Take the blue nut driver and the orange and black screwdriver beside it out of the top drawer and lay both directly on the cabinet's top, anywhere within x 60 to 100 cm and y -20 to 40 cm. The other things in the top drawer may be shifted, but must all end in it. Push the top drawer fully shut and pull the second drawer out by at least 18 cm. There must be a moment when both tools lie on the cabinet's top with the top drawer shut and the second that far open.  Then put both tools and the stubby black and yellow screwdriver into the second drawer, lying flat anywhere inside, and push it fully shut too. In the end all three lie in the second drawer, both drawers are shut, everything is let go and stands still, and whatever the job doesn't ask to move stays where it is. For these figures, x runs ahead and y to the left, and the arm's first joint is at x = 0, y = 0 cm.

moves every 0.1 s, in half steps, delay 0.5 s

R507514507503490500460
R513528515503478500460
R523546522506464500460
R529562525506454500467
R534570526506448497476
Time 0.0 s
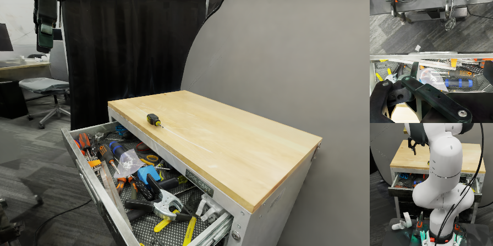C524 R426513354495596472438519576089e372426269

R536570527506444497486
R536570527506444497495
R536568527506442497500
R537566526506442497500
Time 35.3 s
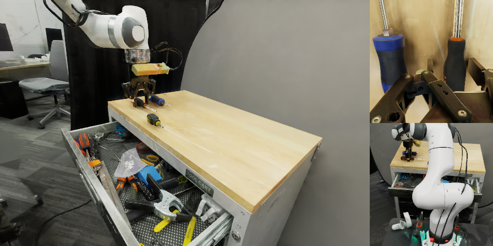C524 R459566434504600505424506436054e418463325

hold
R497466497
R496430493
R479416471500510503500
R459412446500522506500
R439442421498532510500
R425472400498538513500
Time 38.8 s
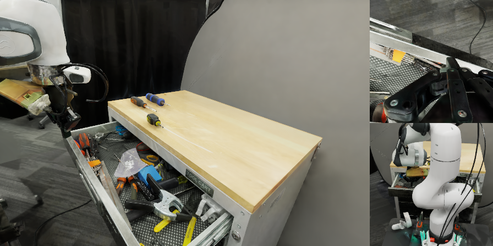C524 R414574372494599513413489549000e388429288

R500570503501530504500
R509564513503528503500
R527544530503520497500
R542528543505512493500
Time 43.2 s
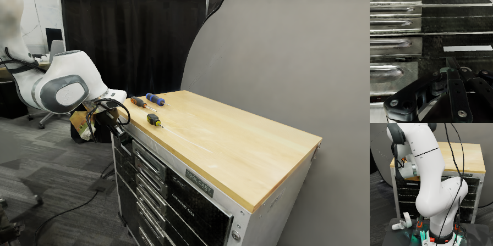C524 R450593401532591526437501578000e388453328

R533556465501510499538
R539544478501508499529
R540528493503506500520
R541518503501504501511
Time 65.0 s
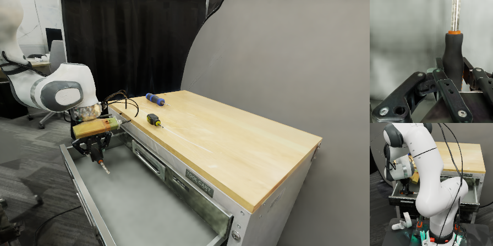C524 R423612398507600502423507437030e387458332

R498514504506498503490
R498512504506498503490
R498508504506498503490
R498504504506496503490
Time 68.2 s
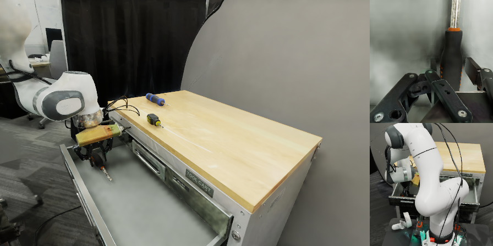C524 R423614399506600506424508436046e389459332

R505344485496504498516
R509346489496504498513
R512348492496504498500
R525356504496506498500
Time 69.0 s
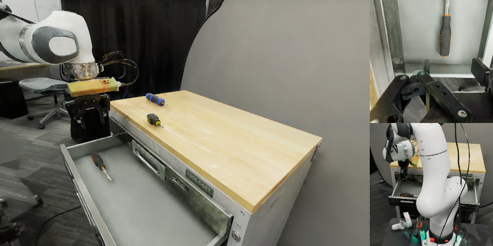C524 R423571400504600507424508435062e386438309

R592472565493504493500
R596490572493502493500
R597504580493500495500
R572512564493500495500
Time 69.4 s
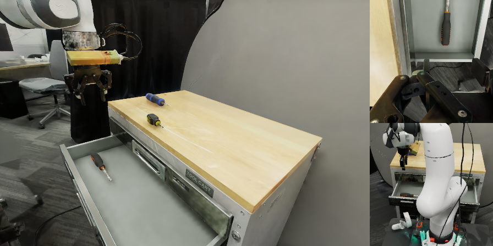C524 R427552404503600508423507436062e387434301

R570512568493500498500
R570510571
R578506580
R565508565
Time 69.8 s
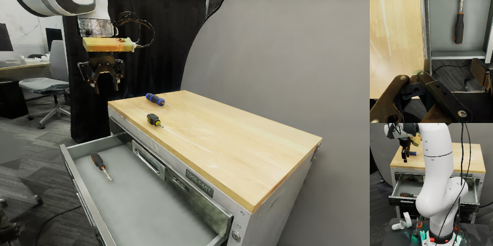C524 R438546411505600508422509438062e389436306

R569512567
R570514571
R580512579
R564512564
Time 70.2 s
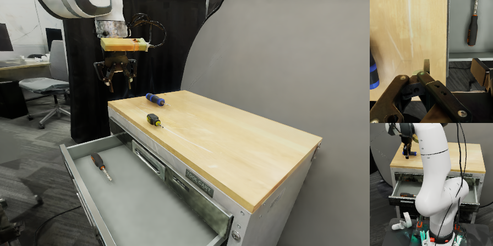C524 R447546418506600506422508438062e392441314

R565516565
R562516565
R562514565
R559516559
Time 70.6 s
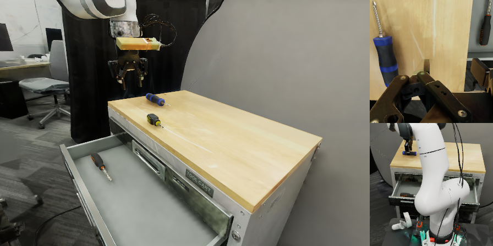C524 R455545426506600506422508438062e396448321

R550518549
R542520543
R535520538
R531518534499500501500
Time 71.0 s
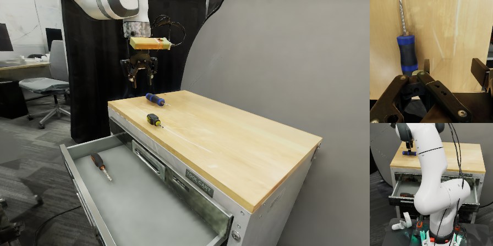C524 R462545432506600506422508438062e400455326

R528518531
R527518527
R527518524
R526520522
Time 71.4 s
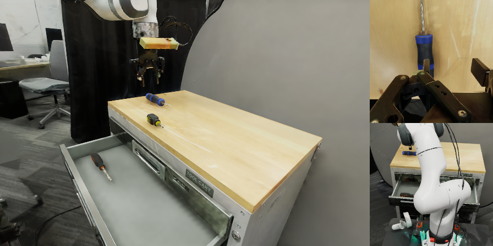C524 R468544437506600506422508438062e404463331

R522520518
R516522515
R512522510
R510520508
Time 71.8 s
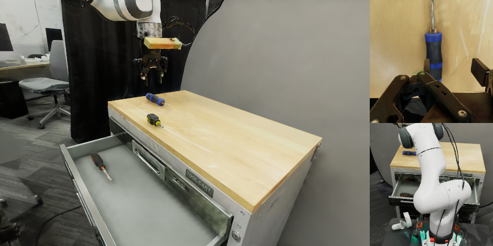C524 R471544441506600506422508438062e407469334

R508520506
R507520505
R508516506
R507508507
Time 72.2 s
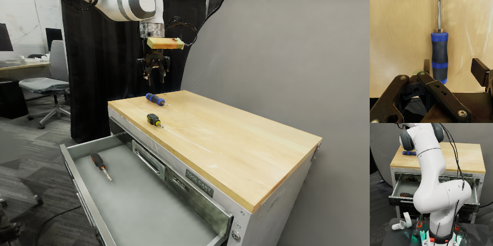C524 R473544442506600506422509438062e409472335

R503498506
R500494503
R499492501
R499494499
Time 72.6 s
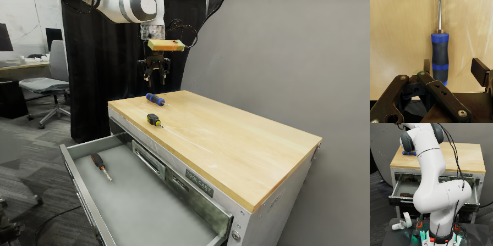C524 R474547442505600505422507438062e410475336

hold
hold
R499502496
R499502496
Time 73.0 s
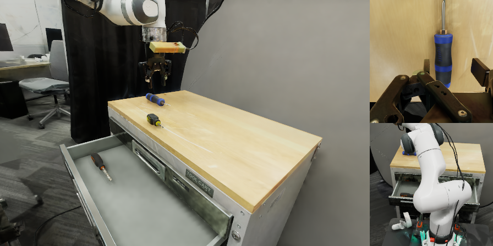C524 R474547443506600505422507438062e411477336

R499502496
R499502496
R499502496
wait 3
R500496500
R499494501
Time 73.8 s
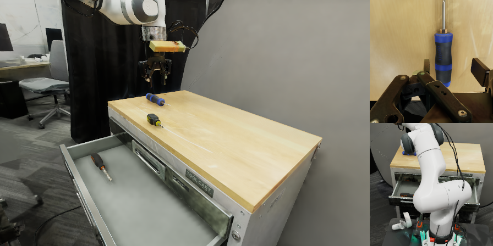C524 R474547443506600505422507438062e411477336

R499496501
hold
hold
hold
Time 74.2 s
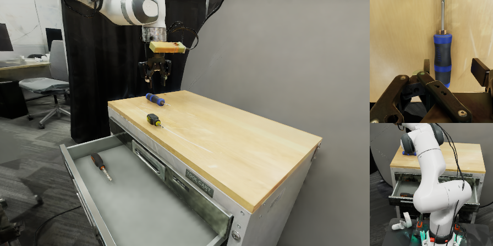C524 R474547443505600505422507438062e411477336

hold
hold
R500530506500496500500
R502558511499492499500
R505566512500490497500
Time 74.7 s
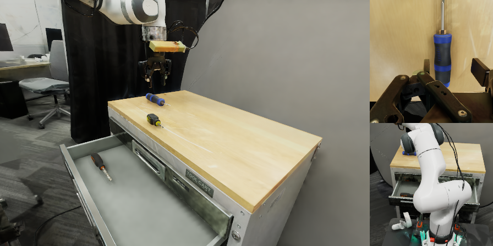C524 R474547443505600505422507438062e411477336

R512582513500492497500
R516594512500492497500
R517574509500492497500
R517560509502492496500
R518544508502494496500
R517530506502494496500
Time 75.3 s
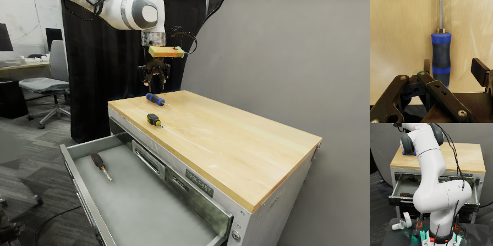C524 R473554443504600505422506438062e411478337

R517522506500494497500
R515516505500494497500
R517514506500494497500
R517512506500494497460
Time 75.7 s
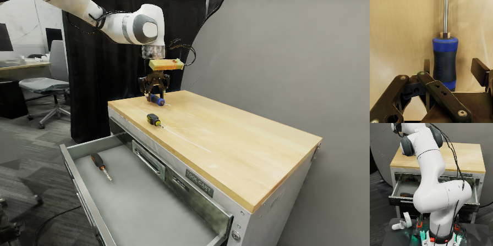C524 R473564444505600504422506437062e411482338

R515510508500494497460
R515510508500494497460
R515510508500494497460
R515508508500494497461
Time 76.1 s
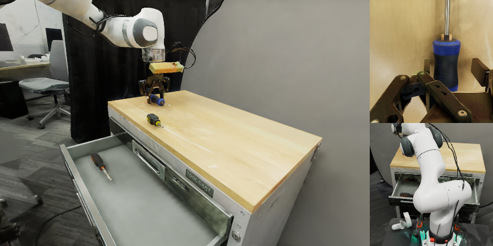C524 R473565444505600504422506437062e411482338

R514508506500494497464
R511508503500496497465
R510508502500498497465
R506508500
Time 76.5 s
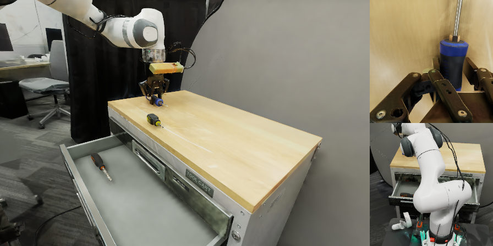C524 R473566444504600504423506437038e412483338

R504508499
R503508497
R503508497
R500476497
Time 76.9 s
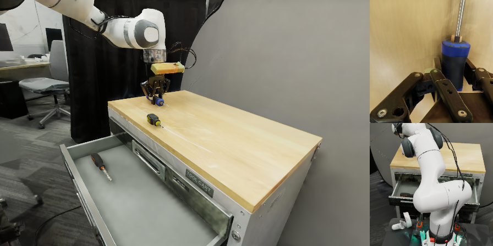C524 R474566445505600505424507435036e412484339

R497446494
R496424493
R490404492
R488416490
R486436488
R486458488
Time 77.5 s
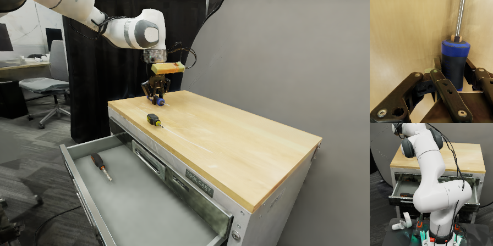C524 R475565445506600505424508435036e413484339

R486472488
R486476488
R488474490
R488476490
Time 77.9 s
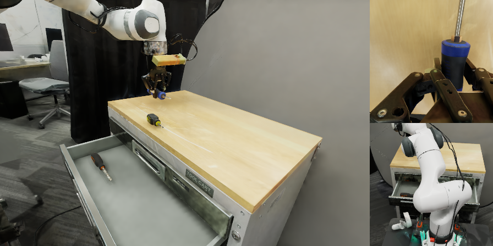C524 R476557446507600506425509435036e413483338

R491480490
R493488493
R495498494
R496504496
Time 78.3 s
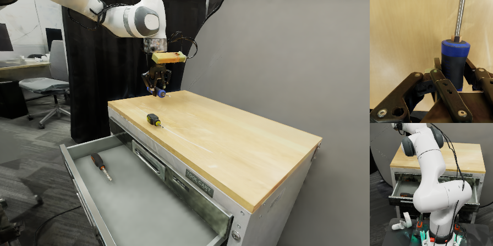C524 R475556445507600506425509435035e413482338

R499506499
R500504500
hold
R501500504
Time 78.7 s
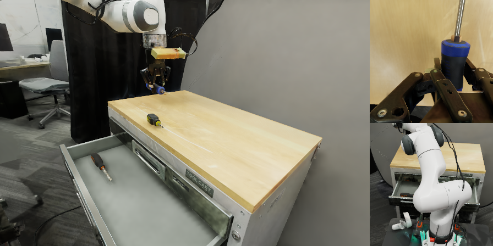C524 R475552444506600505425508435035e412480337

R503498506
R503498506
R504500504
R504500504
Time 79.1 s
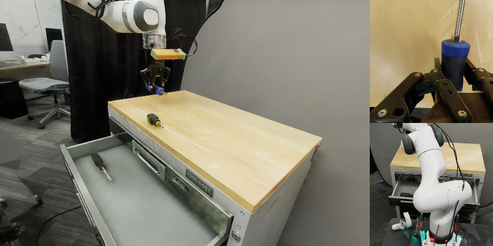C524 R474553443505600504424507435035e412479337

R504500504
R503502503
hold
hold
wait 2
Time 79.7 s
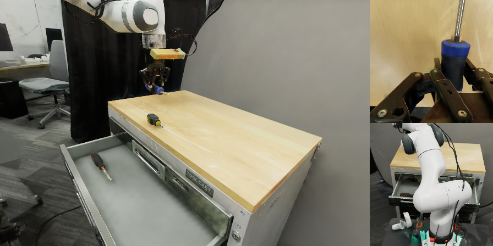C524 R474553444505600505424507435035e412479337

R497502470
R491502440
R486500429
R477492407
R471486394
R467486384498494504490
R468488399498494504490
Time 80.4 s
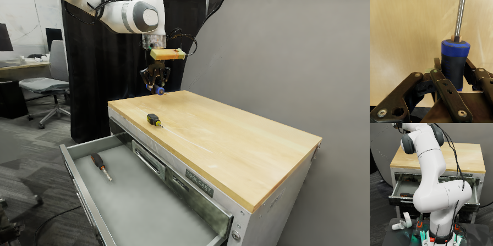C524 R475554443507600506424509436035e411476336

R467490398498494504490
R468490397500494503490
R468492391501494501490
R475490410501492501490
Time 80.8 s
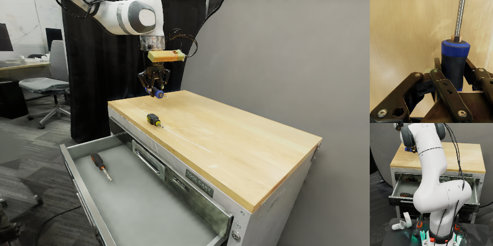C524 R474554432507600505423509437035e408464330

R473488408501492501490
R475486407501494501490
R475486398500494500490
R478486417503494500490
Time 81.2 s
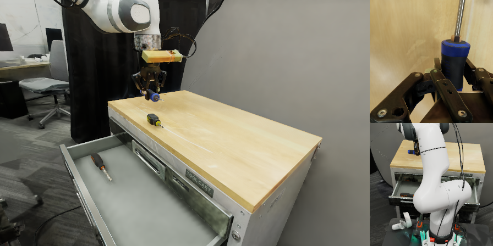C524 R472554421506600504422508438035e405453323

R478484417503494500490
R480484413503494500490
R480484404503494500490
R484482420503494500490
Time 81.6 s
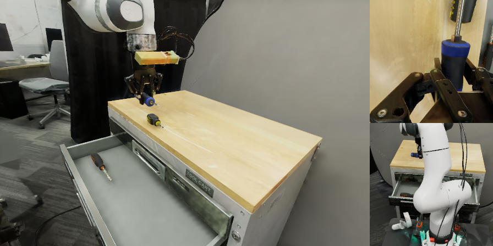C524 R469554406506600504422507438035e402444314

R484480420503494500490
R486480416504494499490
R486482407504494499490
R491482422504494499490
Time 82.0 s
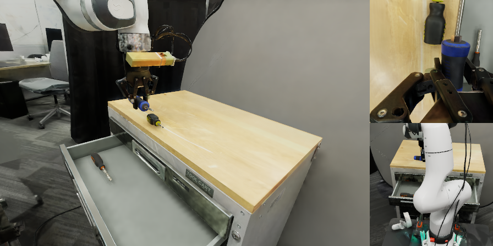C524 R466555396506600503422507438035e400439307

R495488420504494499490
R500494419504494499490
R501502412504494499490
R503500429504494499490
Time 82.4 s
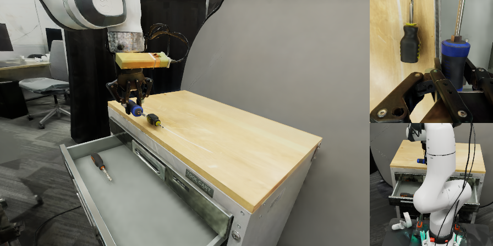C524 R463555382506600503422506437035e397433297

R512510433504494499490
R517520436504494499490
R524532432504496499490
R525526447
